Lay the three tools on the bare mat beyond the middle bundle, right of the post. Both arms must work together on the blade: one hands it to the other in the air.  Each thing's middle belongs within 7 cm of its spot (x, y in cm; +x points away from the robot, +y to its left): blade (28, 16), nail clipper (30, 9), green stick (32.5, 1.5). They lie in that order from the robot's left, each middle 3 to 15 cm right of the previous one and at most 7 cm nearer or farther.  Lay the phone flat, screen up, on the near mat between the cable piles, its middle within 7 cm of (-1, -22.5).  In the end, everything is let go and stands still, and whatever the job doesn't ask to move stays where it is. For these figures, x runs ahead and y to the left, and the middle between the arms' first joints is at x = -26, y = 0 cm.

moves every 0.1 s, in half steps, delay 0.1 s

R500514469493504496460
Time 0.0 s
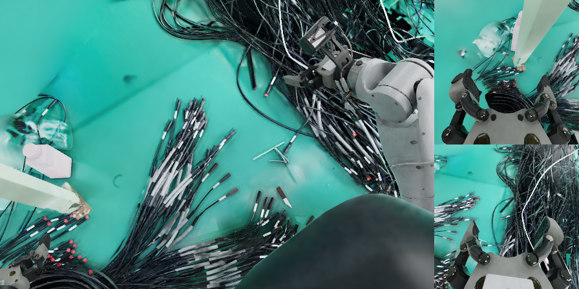C574 R547703358440557556567498574121e608699254 L403703259475560576595500531121e479697171

R499528439487508490460
R492546400480510486460
R492556374477512484460
R490560361474514482460e521490415
R489562358474514482460e526484422
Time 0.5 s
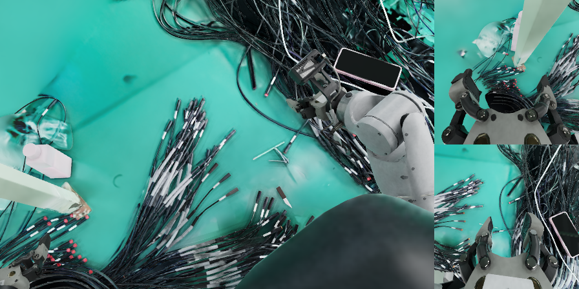C574 R547713338453571552575500566056e608699241 L403703259475560576595500531121e479697171

R489562358475512480473
R489562358472512481487
R489566363473512484500
R488570367474512485500
R489582389478510487500
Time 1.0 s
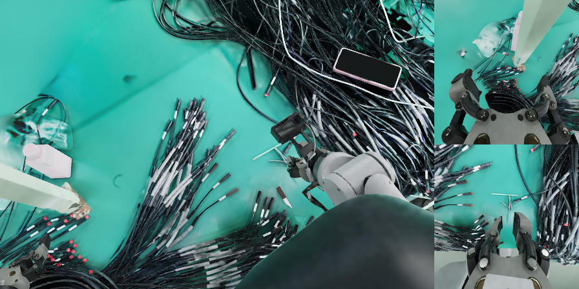C574 R546727308473587541583500556022e610696224 L403703259475560576595500531121e479697171

R491590413480506490500
R498572445486504492500
R501550468491502495500
R498524487
R500508493
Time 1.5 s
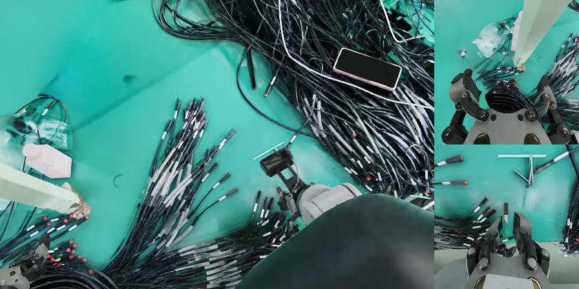C574 R545745289483594530586500551022e610692214 L403703259475560576595500531121e479697171

hold
hold
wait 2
R500506500
R499510497500502500500
R499514497
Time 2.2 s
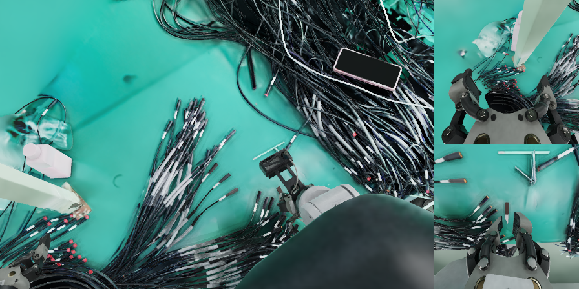C574 R545746289483594530586500551022e609692213 L403703259475560576595500531121e479697171

R499514497
R499514497e489496487
R499516497e486496485
R502516497500502500500
R501514498
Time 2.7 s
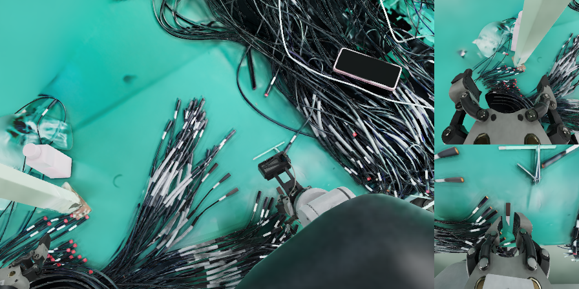C574 R544749288482594530586500550022e608691211 L403703259475560576595500531121e479697171

R501514498
R500514500
R500514500
R502514501
R502512501
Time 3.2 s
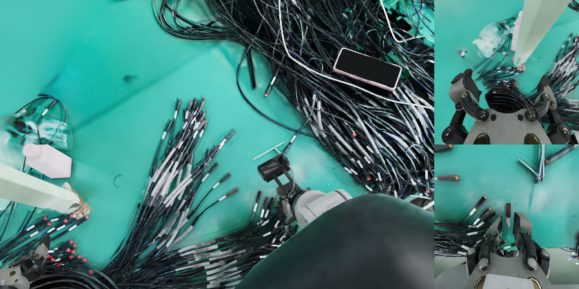C574 R544752288483594530587500550022e608691211 L403703259475560576595500531121e479697171

R502508501e489498491
R500506500e487498490
R501506498
R503508499
R502508501
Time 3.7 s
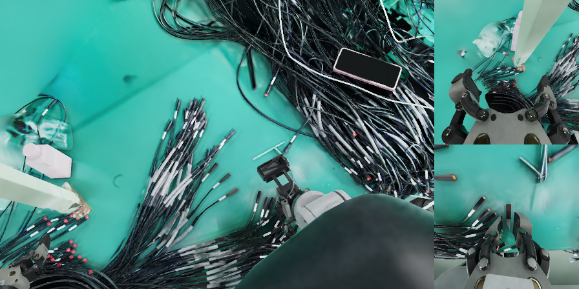C574 R544754288483594530587500550022e606691210 L403703259475560576595500531121e479697171

R502506501
R500506500
R500506500
R500500500
hold
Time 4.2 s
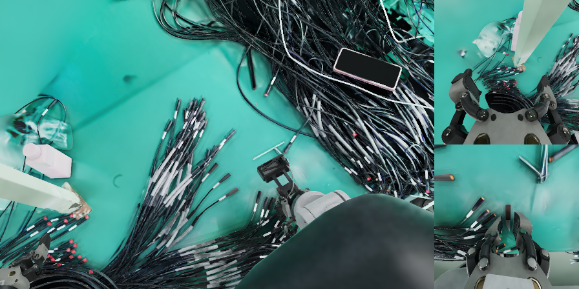C574 R544755288483594530587500550022e606691210 L403703259475560576595500531121e479697171

hold
hold
R499502502500500500478
R499504502502500501478
R499502502502500501489
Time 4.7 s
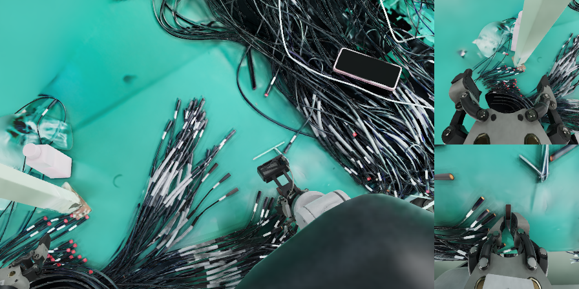C574 R544755288483594530587500550010e606691210 L403703259475560576595500531121e479697171

R501502498500500500492
R501502498498500499492
R501502498498500499492
hold
hold
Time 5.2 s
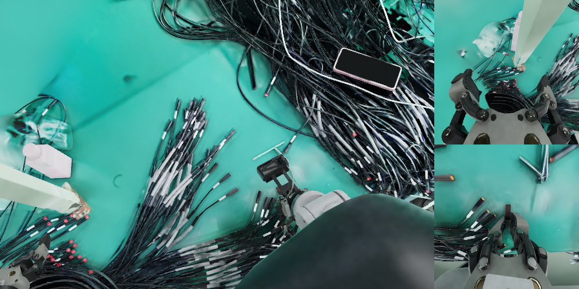C574 R544755288483594530587500550009e606691210 L403703259475560576595500531121e479697171

hold
R500474500501494510492 L518498501504508498460
R498444499503486518492 L537498504508514495460
R488410504508476533492 L562498502512524491460
R475394503508466545492 L583496505519532488460e501490436
